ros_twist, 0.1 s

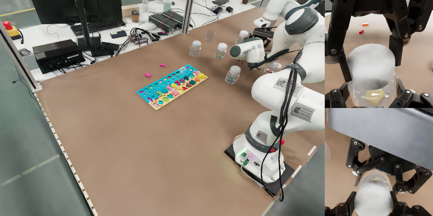R 446 -150 90, 0 0 -100, 89 46 0, 62. L 448 -155 39, 5 -91 -42, -100 -6 0, 77. Camera -45 1146 775, 48 -46 -75, -62 -78 8

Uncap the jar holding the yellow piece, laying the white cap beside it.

right_twist: {linear: {x: 0.000, y: 0.000, z: 0.043}, angular: {x: 0.02, y: 0.03, z: 0.77}}
right_gripper: {position: 0.022}
left_twist: {linear: {x: 0.000, y: 0.000, z: 0.000}, angular: {x: 0.00, y: 0.00, z: 0.00}}
left_gripper: {position: 0.036}
